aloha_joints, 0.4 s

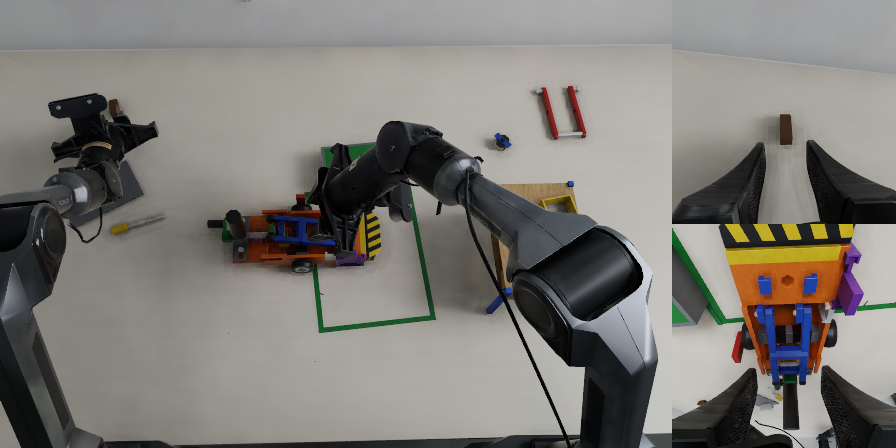R joints 31 121 -87 35 51 100, 350 22 91, 0 51 -86, -100 0 0, 54. L joints 6 136 -72 -13 -26 7, 565 375 36, 85 18 -50, 22 -98 1, 35. Camera 3 3 850, 41 -1 -91, -2 -100 0
[0.098, 2.374, -1.251, -0.222, -0.451, 0.121, 0.35, 0.540, 2.119, -1.527, 0.619, 0.883, 1.752, 0.54]

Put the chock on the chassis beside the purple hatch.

[0.100, 2.437, -1.351, -0.238, -0.399, 0.142, 0.31, 0.540, 2.119, -1.527, 0.619, 0.883, 1.752, 0.54]
